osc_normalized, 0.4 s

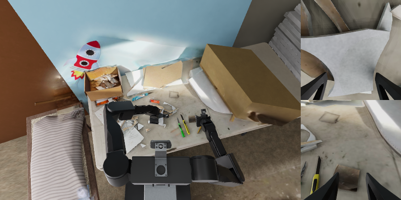R 434 -302 100, 78 20 -59, 24 -97 -1, 41. L 439 27 31, 12 -2 -99, -99 9 -12, 73. Camera -110 25 1355, 47 3 -88, 2 -100 -2

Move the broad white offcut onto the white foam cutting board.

[0.051, -0.053, 0.015, 0.005, -0.002, -0.017, 0.16, -0.001, -0.001, -0.006, 0.000, 0.000, 0.000, -0.48]
